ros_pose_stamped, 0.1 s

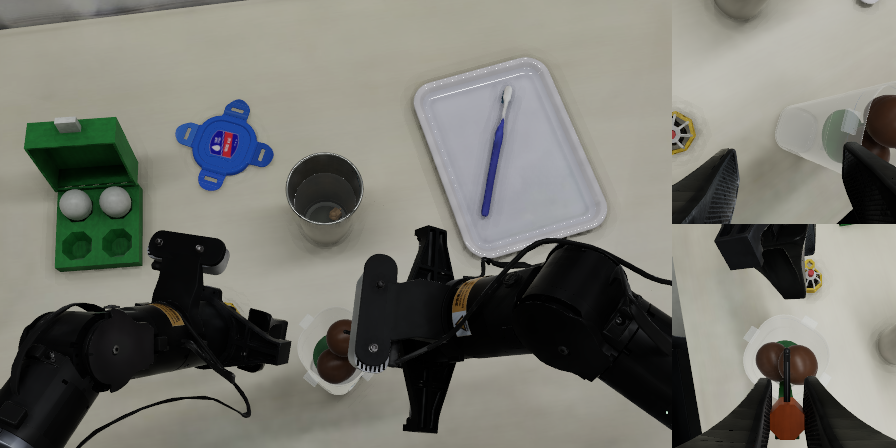R 195 -32 262, 11 51 -85, 97 -23 -1, 16. L 234 85 178, 18 -47 -86, -40 -84 37, 56. Camera 90 17 914, 31 -4 -95, -13 -99 0
right_pose: {position: {x: 0.1948, y: -0.0324, z: 0.2623}, orientation: {x: -0.755, y: -0.596, z: -0.212, w: 0.173}}
right_gripper: {position: 0.0164}
left_pose: {position: {x: 0.2344, y: 0.0847, z: 0.1778}, orientation: {x: 0.949, y: -0.179, z: 0.135, w: 0.223}}
left_gripper: {position: 0.0557}

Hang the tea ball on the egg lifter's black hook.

right_gripper: {position: 0.0114}
left_pose: {position: {x: 0.2539, y: 0.0941, z: 0.1714}, orientation: {x: 0.970, y: -0.015, z: 0.113, w: 0.215}}
left_gripper: {position: 0.0603}
